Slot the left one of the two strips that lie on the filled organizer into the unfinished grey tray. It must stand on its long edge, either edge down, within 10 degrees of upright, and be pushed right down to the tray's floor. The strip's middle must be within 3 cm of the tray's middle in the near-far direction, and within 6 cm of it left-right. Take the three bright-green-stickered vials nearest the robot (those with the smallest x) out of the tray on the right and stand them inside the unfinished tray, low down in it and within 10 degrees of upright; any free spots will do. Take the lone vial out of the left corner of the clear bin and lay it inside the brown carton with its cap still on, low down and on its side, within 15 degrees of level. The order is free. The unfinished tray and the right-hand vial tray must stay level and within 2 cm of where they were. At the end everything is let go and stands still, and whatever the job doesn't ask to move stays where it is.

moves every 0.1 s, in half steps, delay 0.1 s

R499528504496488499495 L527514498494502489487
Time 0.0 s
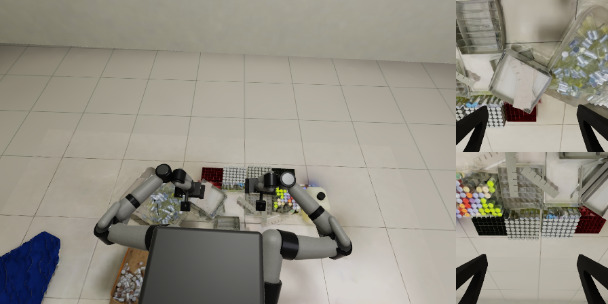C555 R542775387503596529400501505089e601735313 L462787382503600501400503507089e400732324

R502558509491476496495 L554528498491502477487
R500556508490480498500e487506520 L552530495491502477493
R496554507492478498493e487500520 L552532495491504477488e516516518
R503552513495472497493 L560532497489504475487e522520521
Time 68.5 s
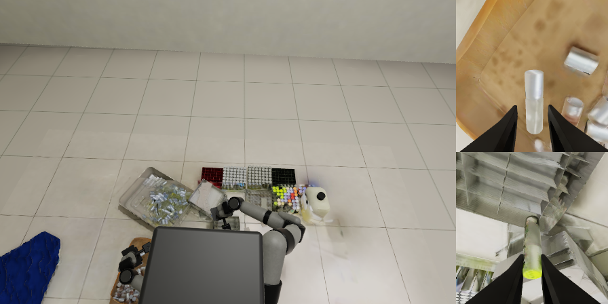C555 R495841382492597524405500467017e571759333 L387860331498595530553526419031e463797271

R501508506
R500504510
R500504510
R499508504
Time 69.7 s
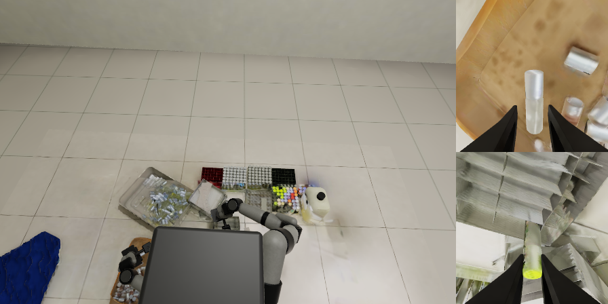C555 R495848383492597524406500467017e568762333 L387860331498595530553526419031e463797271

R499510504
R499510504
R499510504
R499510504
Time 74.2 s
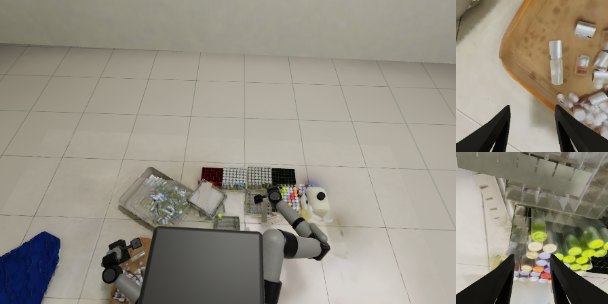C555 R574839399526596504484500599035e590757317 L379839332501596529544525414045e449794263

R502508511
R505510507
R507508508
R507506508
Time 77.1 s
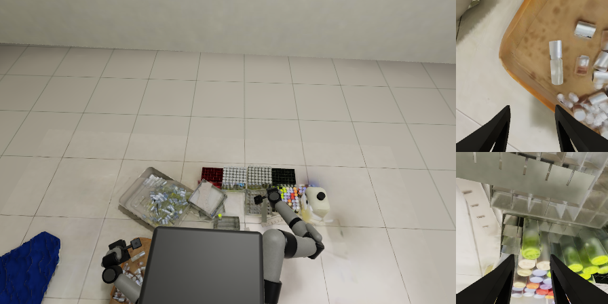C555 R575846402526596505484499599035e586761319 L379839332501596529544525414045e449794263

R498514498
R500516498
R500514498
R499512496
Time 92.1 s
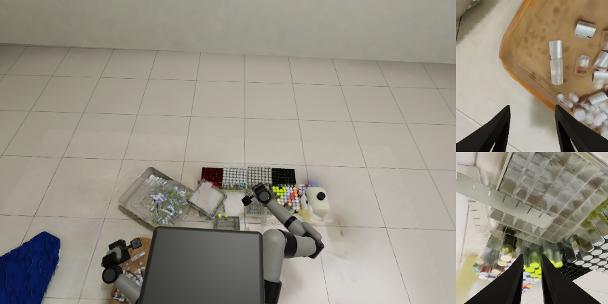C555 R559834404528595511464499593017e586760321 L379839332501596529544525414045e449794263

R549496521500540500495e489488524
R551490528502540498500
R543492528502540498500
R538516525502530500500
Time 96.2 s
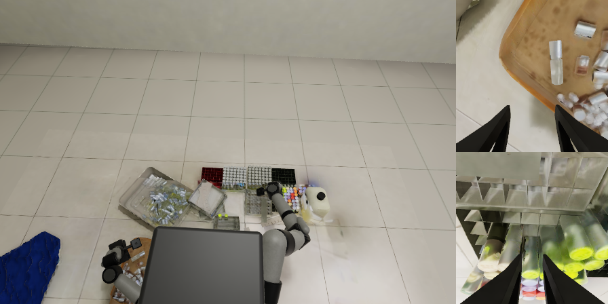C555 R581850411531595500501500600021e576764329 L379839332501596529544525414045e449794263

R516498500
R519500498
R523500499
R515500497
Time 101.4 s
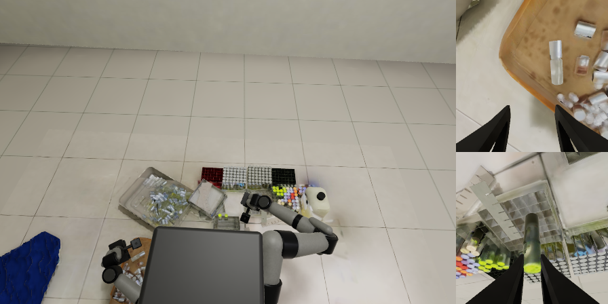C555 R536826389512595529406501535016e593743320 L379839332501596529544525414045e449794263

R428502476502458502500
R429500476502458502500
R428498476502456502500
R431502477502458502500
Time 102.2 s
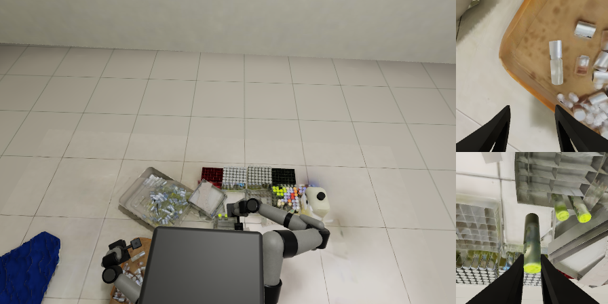C555 R516828382496595531401500489016e588746324 L379839332501596529544525414045e449794263

R487526493500494500500
R486524491
R486522491
R488520491498496502500
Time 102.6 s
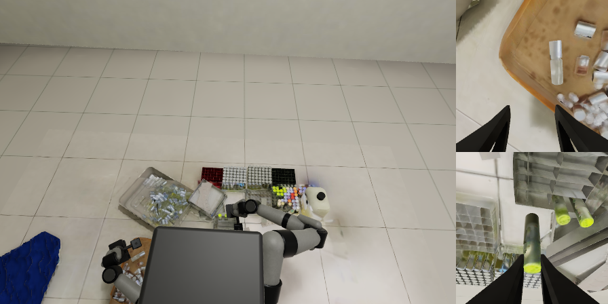C555 R515831382496595532401501487016e587748325 L379839332501596529544525414045e449794263

R488518491
R488520491498494502500
R488516491
R492510492
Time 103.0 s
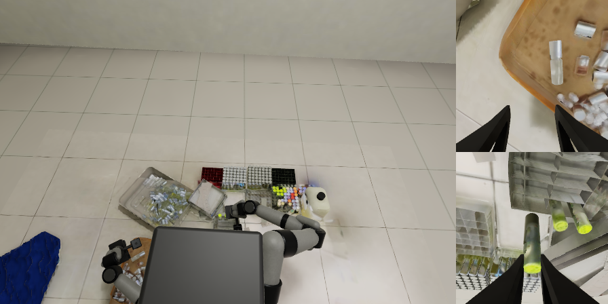C555 R514834382495595531401500485016e586749325 L379839332501596529544525414045e449794263

R493506494
R493506494
R495504495
R497504495
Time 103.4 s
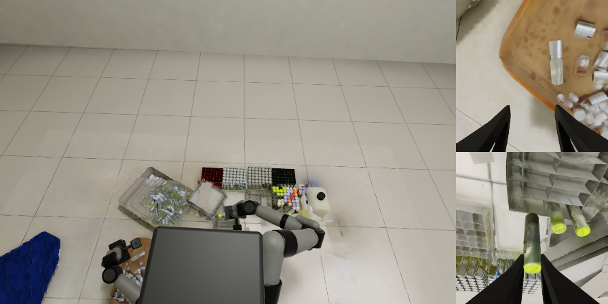C555 R514834381495595531401500485016e586750325 L379839332501596529544525414045e449794263

R497504495
R497504495
R497504495
R497504495
R497502497
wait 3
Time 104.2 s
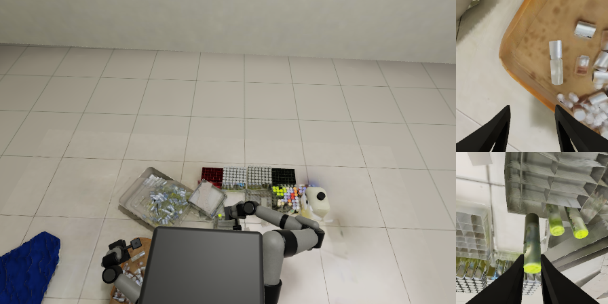C555 R513834381495595531401499484016e585750325 L379839332501596529544525414045e449794263

hold
R500506502
R500512502496500499500
R500512502
R497510503496502499500
R495512503
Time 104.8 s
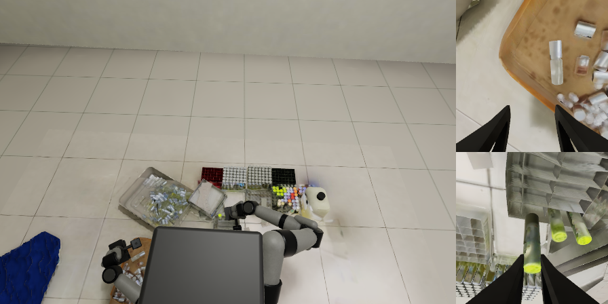C555 R513837381495596529401500484016e584751326 L379839332501596529544525414045e449794263

R498510502496500499500
R500508502
R501506506
R500506510
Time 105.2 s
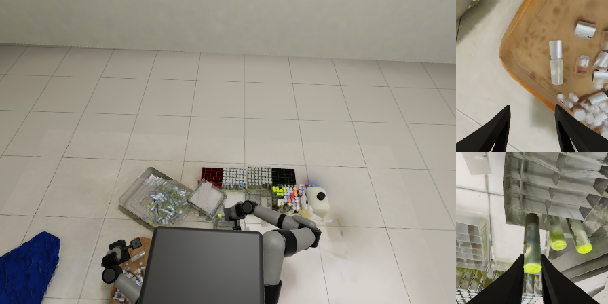C555 R513840380496596526401500483016e583752327 L379839332501596529544525414045e449794263

R500506510
R499502512
R499498514
R501500513
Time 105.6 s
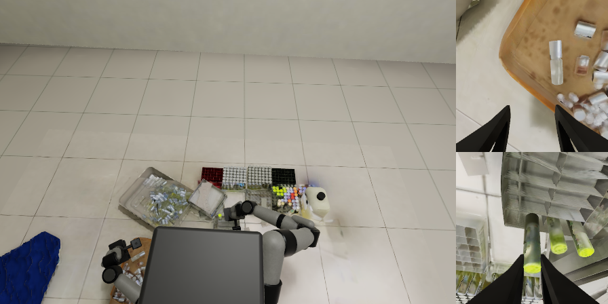C555 R513841381496596526401500483016e582753327 L379839332501596529544525414045e449794263

R502504511
R500506508
R499506506
R500500500
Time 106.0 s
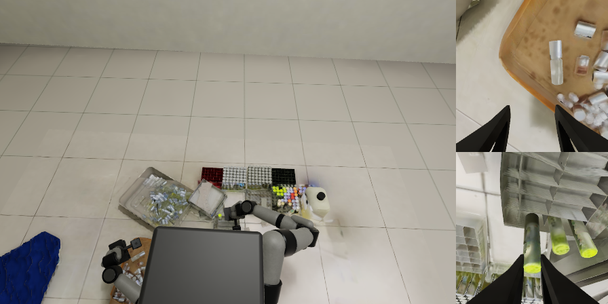C555 R513843382496596526401500483016e582754327 L379839332501596529544525414045e449794263

R500500500
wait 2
R501498504
R500498502
R499504504
R500508508498502502500
R501512506
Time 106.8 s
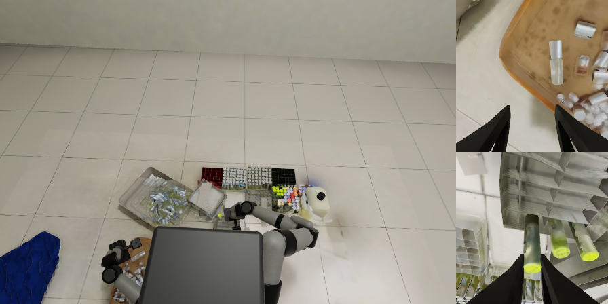C555 R513844381496597526401500483016e581755327 L379839332501596529544525414045e449794263

R501512506
R497510503
R499512504
R501512506
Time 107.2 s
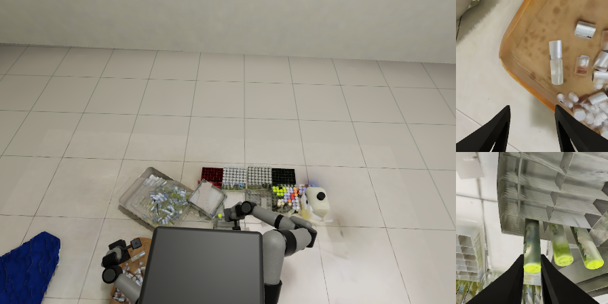C555 R513846382495597525401500484016e580756328 L379839332501596529544525414045e449794263

R501510506
R501508506
R499506506
R499508506
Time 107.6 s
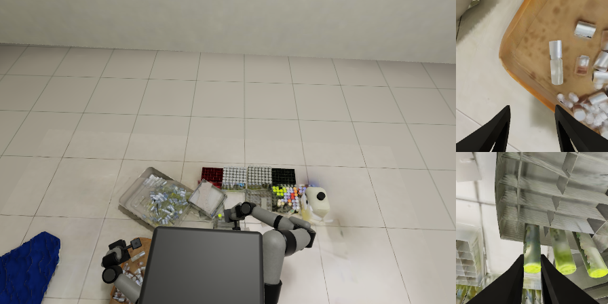C555 R513849381496597525401500484016e579757328 L379839332501596529544525414045e449794263

R499510506
R501508506
R500500500
R500500500
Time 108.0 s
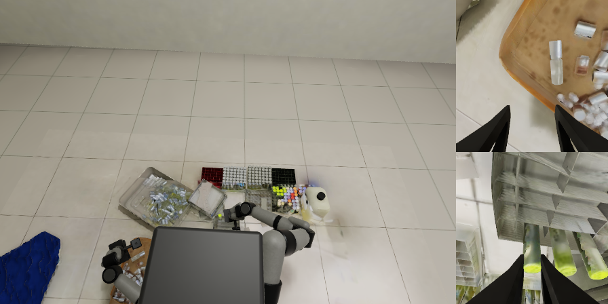C555 R512849382495597525401499483016e579758328 L379839332501596529544525414045e449794263

hold
hold
R500500500500500500514
R500500500500500500512
R500500502500500500508
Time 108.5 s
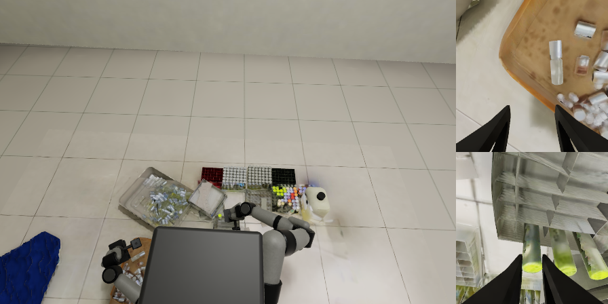C555 R512849382495597525401499483027e579758328 L379839332501596529544525414045e449794263

hold
hold
hold
R502464502
R502430502
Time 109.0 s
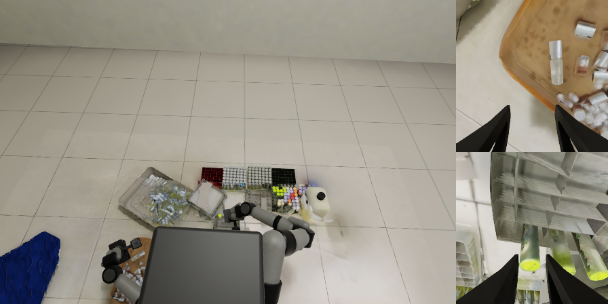C555 R512849381495597524401499484027e580756328 L379839332501596529544525414045e449794263

R514404503502498498512
R534402502504500499512
R555404492503500497528
R564402488501502496523
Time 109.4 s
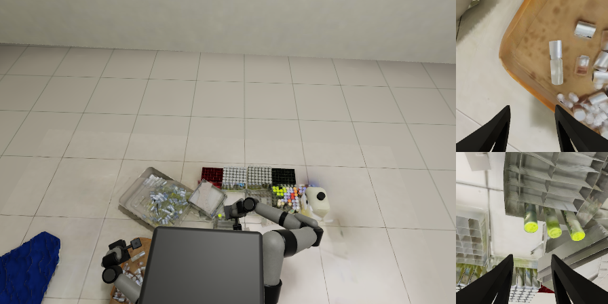C555 R515830380493597525401497483047e586746326 L379839332501596529544525414045e449794263

R544438493501500496513
R522474503
R504496501
hold
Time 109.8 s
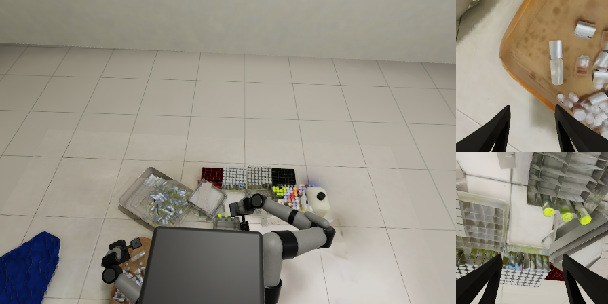C555 R521822379495597525401499483060e591738324 L379839332501596529544525414045e449794263

hold
hold
hold
hold
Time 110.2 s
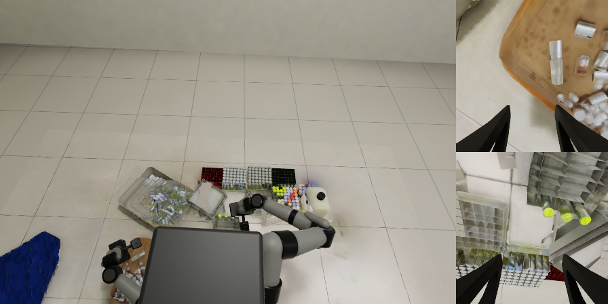C555 R521822379495597525401499483060e591738324 L379839332501596529544525414045e449794263

hold
hold
hold
hold
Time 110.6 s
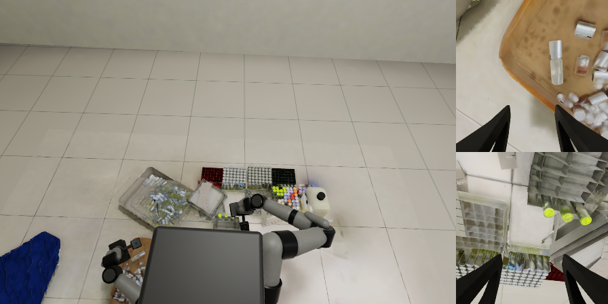C555 R521822379495597525401499483060e591738324 L379839332501596529544525414045e449794263

hold
hold
hold
hold
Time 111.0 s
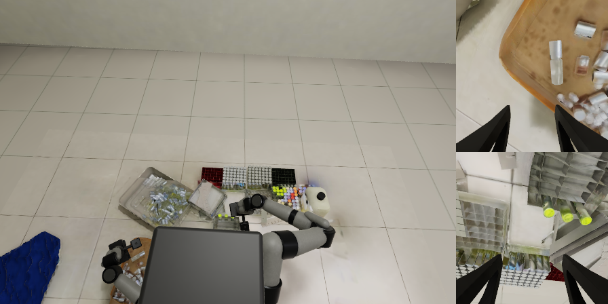C555 R521822379495597525401499483060e591738324 L379839332501596529544525414045e449794263

done
